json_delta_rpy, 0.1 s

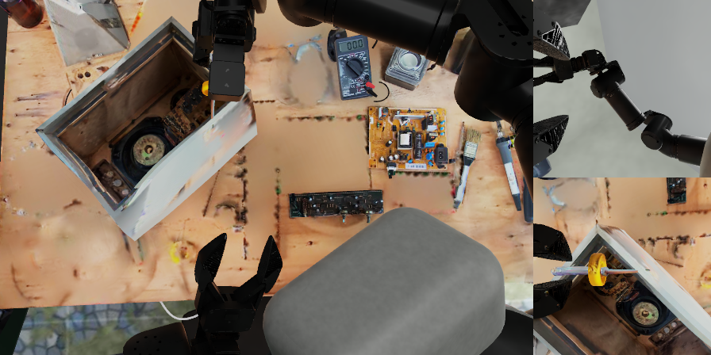R 528 12 231, 4 17 -98, 38 91 17, 23. L 234 62 294, 62 -53 58, -33 -84 -42, 70. Camera 154 64 1204, 17 -6 -98, -35 -94 0

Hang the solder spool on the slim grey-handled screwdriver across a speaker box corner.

{"right": {"position": {"x": 0.1, "y": -0.8, "z": 10.0}, "rotation": {"roll": 0.1, "pitch": 0.0, "yaw": 0.1}, "grip": 0.34}}
